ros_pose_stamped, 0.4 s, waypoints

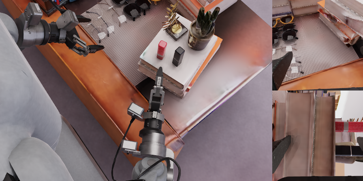R 382 -11 152, 67 74 -1, 1 0 100, 100. L 300 197 168, 79 -15 -59, -16 -99 4, 100. Camera 99 -306 1055, 20 30 -93, 83 -56 0
right_pose: {position: {x: 0.3818, y: -0.0106, z: 0.1519}, orientation: {x: 0.258, y: 0.661, z: 0.658, w: 0.251}}
right_gripper: {position: 0.1004}
left_pose: {position: {x: 0.3003, y: 0.1966, z: 0.1683}, orientation: {x: 0.889, y: -0.062, z: 0.450, w: 0.054}}
left_gripper: {position: 0.1004}

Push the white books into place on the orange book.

right_pose: {position: {x: 0.4074, y: -0.0043, z: 0.1618}, orientation: {x: 0.258, y: 0.656, z: 0.661, w: 0.257}}
right_gripper: {position: 0.1003}
